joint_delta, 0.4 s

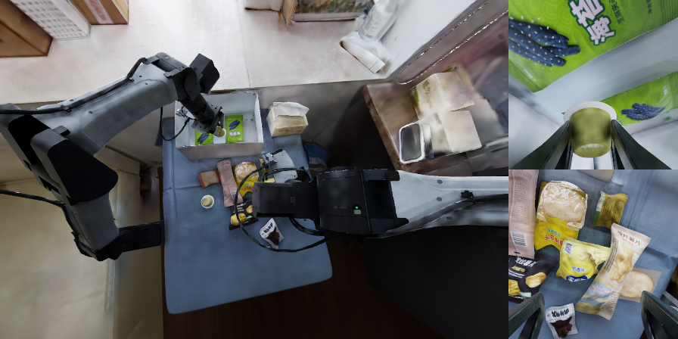R joints 80 92 78 -70 13 61, 88 -107 160, 24 7 -97, 32 -95 1, 85. L joints -41 135 118 -68 15 -99, 335 58 66, -11 -25 -96, 85 -53 4, 34. Camera 67 -6 569, 20 -9 -98, -16 -99 6

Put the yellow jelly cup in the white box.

R599536487497433551499 L492517484508491498519
